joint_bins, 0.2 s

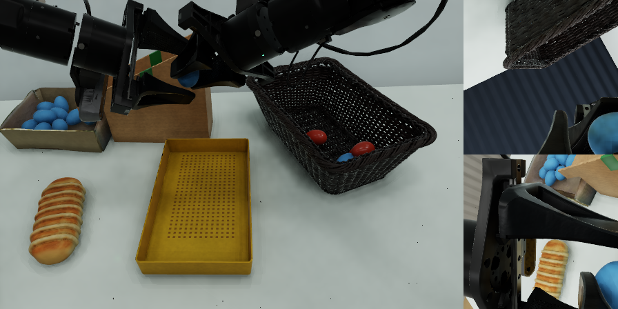R joints 27 123 -79 91 34 -62, 415 74 212, 28 78 -56, 37 -62 -69, 25. L joints -6 120 -70 -83 58 -21, 417 80 210, 23 -86 -46, 89 0 45, 63. Camera 29 13 416, 75 2 -66, 1 -100 -2

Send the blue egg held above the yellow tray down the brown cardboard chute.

128 128 128 128 128 128 38 128 128 128 128 128 128 164
